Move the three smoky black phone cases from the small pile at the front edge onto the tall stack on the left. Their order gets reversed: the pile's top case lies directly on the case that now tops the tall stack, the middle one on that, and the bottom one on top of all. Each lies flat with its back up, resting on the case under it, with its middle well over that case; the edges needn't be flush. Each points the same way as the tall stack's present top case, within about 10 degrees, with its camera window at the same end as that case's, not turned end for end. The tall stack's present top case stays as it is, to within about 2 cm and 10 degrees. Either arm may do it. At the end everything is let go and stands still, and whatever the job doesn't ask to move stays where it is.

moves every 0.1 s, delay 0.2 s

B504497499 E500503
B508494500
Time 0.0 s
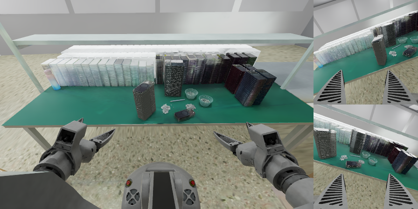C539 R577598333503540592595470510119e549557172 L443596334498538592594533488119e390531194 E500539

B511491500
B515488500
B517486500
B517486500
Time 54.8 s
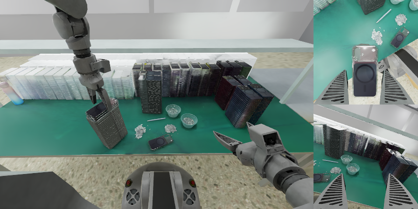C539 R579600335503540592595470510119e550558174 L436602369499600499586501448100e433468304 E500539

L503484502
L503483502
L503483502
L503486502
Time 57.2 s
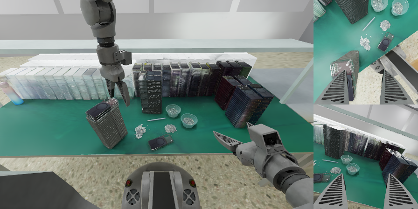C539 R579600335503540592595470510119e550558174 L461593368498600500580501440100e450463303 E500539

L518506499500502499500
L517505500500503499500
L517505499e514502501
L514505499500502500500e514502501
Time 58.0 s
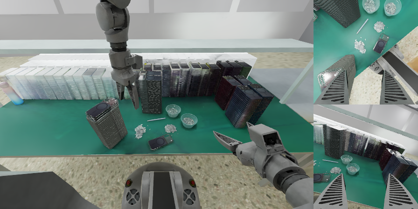C539 R579600335503540592595470510119e550558174 L471597368498600499576501435100e457465305 E500539

L514511500500503499500
L514511499500503499500
L513511499500503500500
L512509499
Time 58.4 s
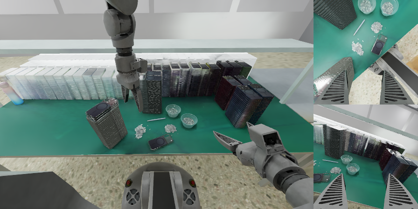C539 R579600335503540592595470510119e550558174 L475601368498600500573501432100e459467306 E500539

L512510499500502499500
L511512500500503499500
L511513499499503499500
L510514499500503500500
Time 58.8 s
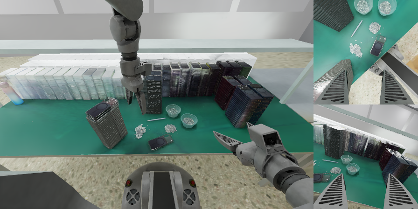C539 R579600335503540592595470510119e550558174 L479605368498600500571501430100e461469307 E500539

L510513500500503500500
L511513498
L511513499500503499500
L510511500
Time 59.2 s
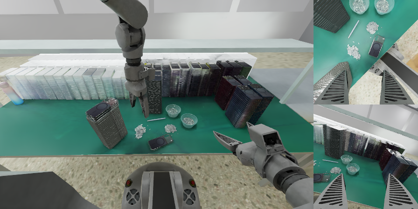C539 R579600335503540592595470510119e550558174 L482610367498600499568501427100e463472309 E500539

L509512499500503500500
L508514499500503500500
L508514501500503500500e500510506
L508514501500503500500
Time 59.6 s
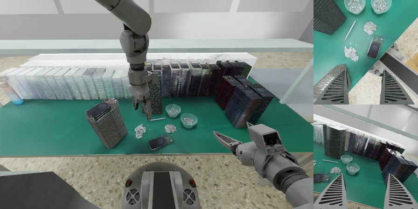C539 R579600335503540592595470510119e550558174 L486615367498600499566501425100e465475311 E500539

L507515499500503500500
L507514500
L509514500500503499500
L508512500
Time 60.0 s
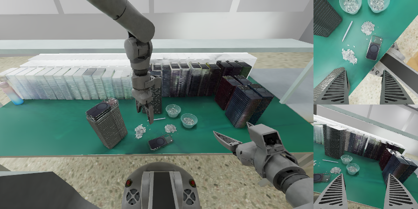C539 R579600335503540592595470510119e550558174 L488620367498600499563501422100e466478313 E500539

L508512500500503500500
L508513500
L508514500500503500500
L508514500500503499500
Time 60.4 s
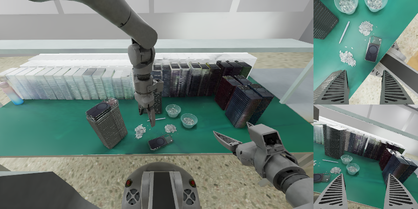C539 R579600335503540592595470510119e550558174 L491625367498600500560501420100e467482314 E500539

L509514500500503499500e499512506
L509514500500503499500
L506515499499502500500
L506513499
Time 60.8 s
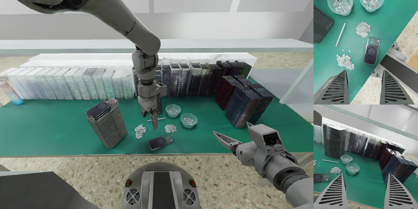C539 R579600335503540592595470510119e550558174 L494630367499600500557501418100e468486316 E500539

L507513499500502500500
L507513500500503500500
L508514501500503500500
L508515499500503499500
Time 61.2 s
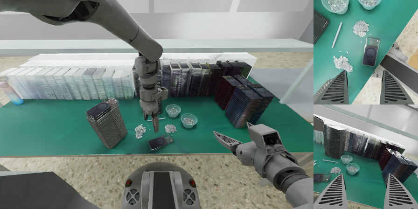C539 R579600335503540592595470510119e550558174 L496635367498600499554501416100e470490317 E500539

L508515499e501512504
L507514499500503500500
L506514499
L506513499500502500500
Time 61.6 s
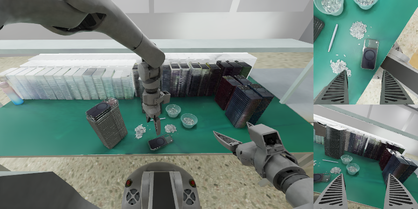C539 R579600335503540592595470510119e550558174 L498641367499600500551501414100e472494318 E500539

L506513500500502500500
L507514500500502500500
L507515499500502500500
L507515499500503500500
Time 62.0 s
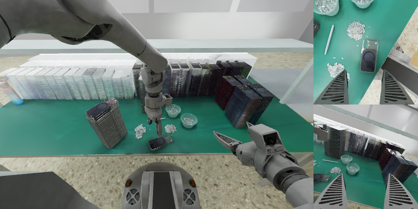C539 R579600335503540592595470510119e550558174 L501646367498600500549501413100e474499318 E500539

L507515499e501515503
L507515499499502499500e500516503
L504515498499501500500
L504513499500502500500
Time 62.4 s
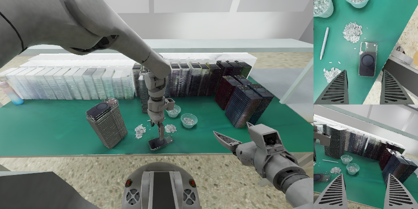C539 R579600335503540592595470510119e550558174 L504651367499600500546500411100e476504319 E500539

L505512500
L504510500
L504510500
L504509500500501500500
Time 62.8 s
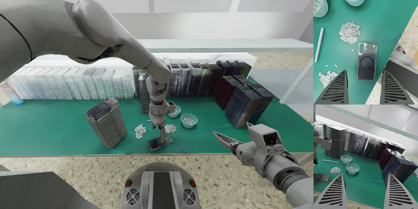C539 R579600335503540592595470510119e550558174 L505656366499600500545500411100e477508319 E500539

L504508500
L504507500500502500500e497510502
L503507500e496509502
L500508498
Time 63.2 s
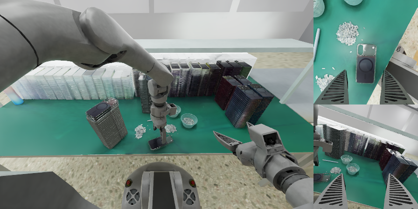C539 R579600335503540592595470510119e550558174 L508658367499600500542501409100e479511319 E500539

L500506499
L501505500
L501505500
L502505500500501500500
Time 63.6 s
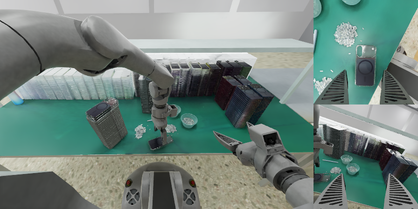C539 R579600335503540592595470510119e550558174 L508661366499600500543500410100e478514319 E500539

L502505499
L502505500
L502505501
L502505501500501500500e497508501
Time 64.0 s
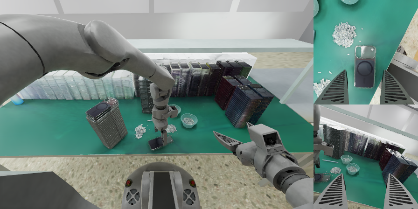C539 R579600335503540592595470510119e550558174 L509662366499600500542500409100e479516319 E500539

L502506500e497508501
L499506497
L499503499
hold
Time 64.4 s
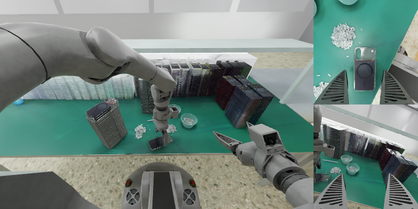C539 R579600335503540592595470510119e550558174 L510664366499600500541500409100e479518319 E500539

hold
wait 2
L499506500500501500500
L499512500
L500516499500502500500
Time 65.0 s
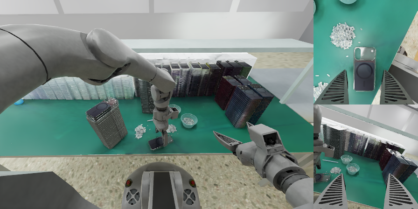C539 R579600335503540592595470510119e550558174 L509665366498600500541500409100e479519319 E500539

L501513499
L501513499
L501514500e497513500
L501509499500501500495e496508501
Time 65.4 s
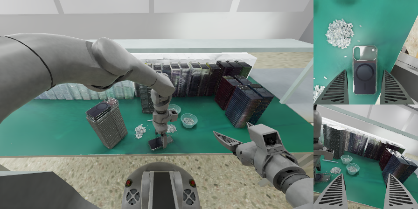C539 R579600335503540592595470510119e550558174 L509670367498600500540501408100e480523318 E500539

L498505496499499500495
L499501499500499500492
L500500499500500500492
L501500498500500499492
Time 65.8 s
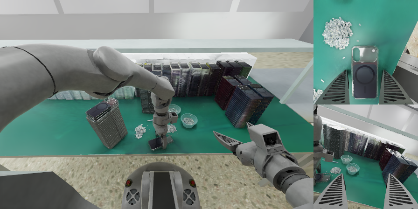C539 R579600335503540592595470510119e550558174 L509672367498600500539501408092e480526318 E500539

L501500499500500499492
L502499501500499499492
L502499500500500500492
L502500499500500500492
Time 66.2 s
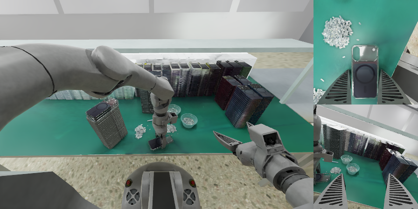C539 R579600335503540592595470510119e550558174 L508673367498600500539501408078e479526318 E500539

L500500499500500500492
L500500499500500500492
L500500500500500500492
L500500500500500500506
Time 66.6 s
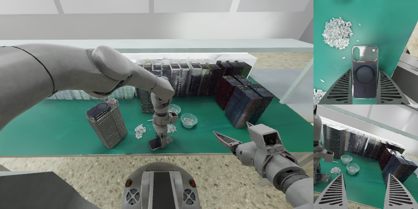C539 R579600335503540592595470510119e550558174 L509673366498600500539501408073e479526318 E500539

hold
L500494500
L500488500
L499484502
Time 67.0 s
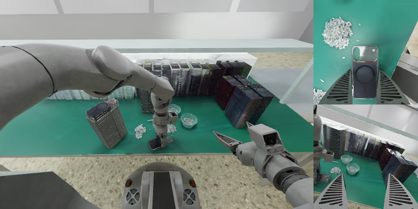C539 R579600335503540592595470510119e550558174 L509672366498600500539501408073e479525319 E500539

L498484503
L498487502
L497487502500498500500
L496485501
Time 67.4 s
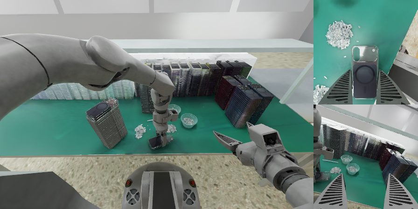C539 R579600335503540592595470510119e550558174 L509667366498600500539501408073e477520320 E500539

L495484501501497500500
L495484501
L494484501500498501500
L495484501500498501500
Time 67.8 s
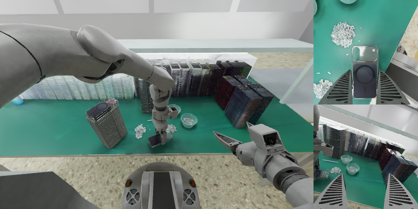C539 R579600335503540592595470510119e550558174 L508661365499600500542501409073e474515321 E500539

L496484501500498500500e487490503
L496487501e487493503
L490489502501498501500
L491488501501497501500
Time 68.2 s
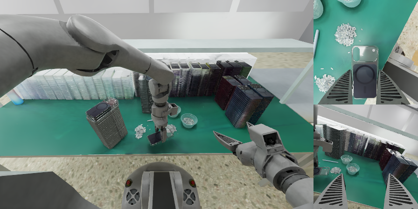C539 R579600335503540592595470510119e550558174 L507655365499600499545500410073e470511322 E500539

L492486500500497500500
L492486500500497500500
L492485500501497500500
L492485500501497500500
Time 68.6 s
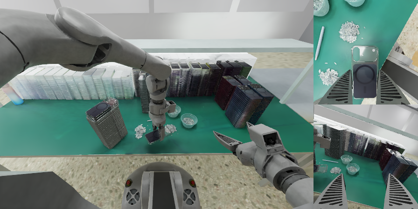C539 R579600335503540592595470510119e550558174 L504651364499600500548500412073e465508322 E500539

L491485500500497500500
L492486500
L492487500500497501500
L492487500501497500500
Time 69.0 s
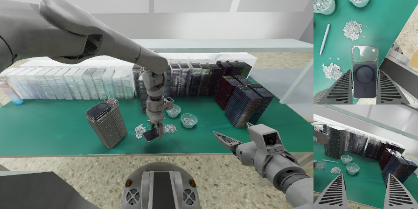C539 R579600335503540592595470510119e550558174 L502646364499600500551500414073e461503322 E500539

L491486500501497500500
L491486500500497500500e494485497
L491486500500497500500e496484497
L492486501501497500500
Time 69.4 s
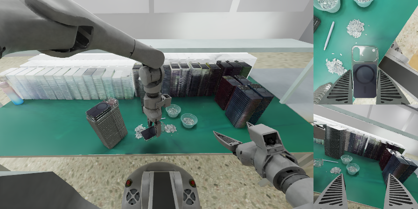C539 R579600335503540592595470510119e550558174 L498641362498600499555500417073e457499322 E500539

L491486501501497500500
L490488500501497500500
L489488499501496501500
L489488499500496501500
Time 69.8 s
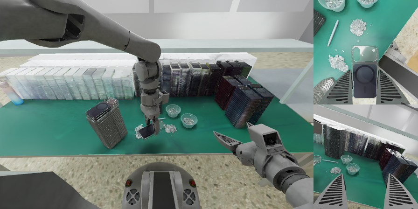C539 R579600335503540592595470510119e550558174 L496636362499600500558500419073e455494321 E500539

L488488499500497500500
L488488499500497500500
L488488499500496501500e495485495
L488487499501496501500e497485494
